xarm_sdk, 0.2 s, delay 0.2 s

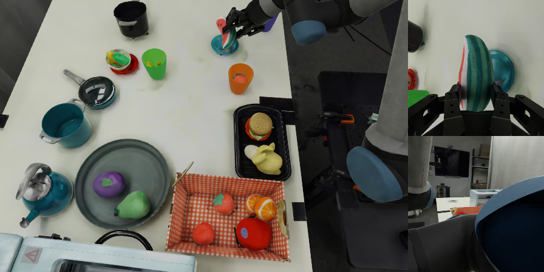R 448 -459 85, 58 -13 -80, -81 -19 -55, 40. Camera 499 274 750, 2 -46 -89, -100 -7 1
arm.set_servo_cartesian([447.6, -458.7, 85.4, -145.5, -12.5, -85.4])
arm.set_gripper_position(399)

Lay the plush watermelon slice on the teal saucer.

arm.set_servo_cartesian([446.4, -458.6, 82.1, -145.8, -12.3, -85.6])
arm.set_gripper_position(1)
